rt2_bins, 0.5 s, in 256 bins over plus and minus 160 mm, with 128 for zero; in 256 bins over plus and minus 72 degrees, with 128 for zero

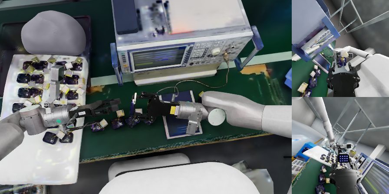R 326 26 195, 17 96 23, 77 -27 57, 48. L 334 92 209, 1 -99 11, -57 9 82, 55. Camera 117 28 861, 33 -5 -94, -15 -99 0

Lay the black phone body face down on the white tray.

0 128 128 128 128 128 128 121 116 97 126 128 128 128 52
